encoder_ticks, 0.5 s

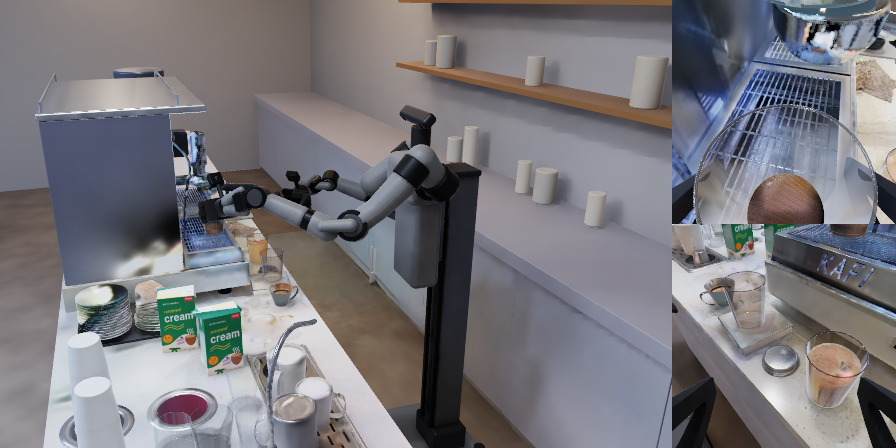R joints 43 40 69 -130 46 23 -80, 371 -351 169, 62 73 -28, 76 -65 0, 89. L joints -41 -8 -25 -76 7 37 -46, 646 -196 243, 26 -88 -40, -96 -29 1, 74. Torso joints 648. Base. Camera 833 1672 873, -29 -89 -34, -95 30 0
2536,2505,2831,566,2576,2313,1135,89,1580,1959,1761,1185,2127,2470,1521,74,648,0,0,2048

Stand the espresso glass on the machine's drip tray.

2536,2505,2831,566,2576,2313,1135,90,1587,1945,1756,1202,2118,2451,1521,69,648,0,0,2048
